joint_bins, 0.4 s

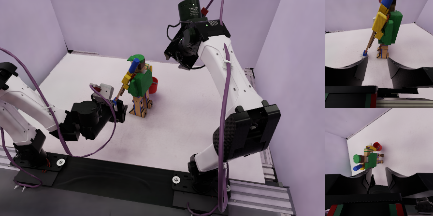R joints 26 69 88 -58 7 43, 284 -168 328, 75 23 -62, -14 -86 -48, 46. L joints -80 83 24 54 -69 -3, 210 41 154, 98 -19 -2, -19 -98 -3, 64. Camera -346 -219 727, 70 11 -71, 15 -99 0

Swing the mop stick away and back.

128 128 128 128 128 128 125 128 128 128 128 130 129 174
